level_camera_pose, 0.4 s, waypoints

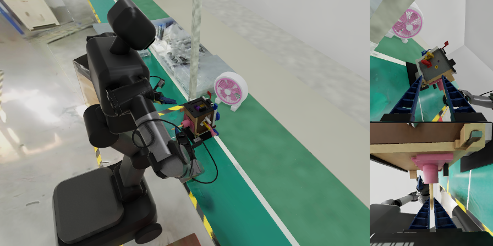R -35 956 858, -27 0 96, -1 100 0, 8. L -48 920 1041, 97 6 -22, -8 -82 -56, 49. Camera 1081, 1 73 69, 100 -1 0
R491739464473500596499600500008 L488730510597506478492418444049

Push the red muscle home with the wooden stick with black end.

R491739464473500596499600500000 L495736508600501496501401483050
